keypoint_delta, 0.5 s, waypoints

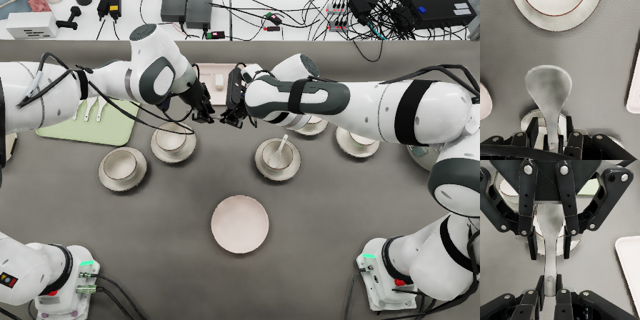R -27 824 497, -61 79 4, 6 0 100, 16. L -71 814 499, 38 92 -7, 5 5 100, 36. Camera 1039, 3 92 39, 100 -3 0

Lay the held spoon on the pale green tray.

R501501499501500517499500485 L499501498499498466502502538
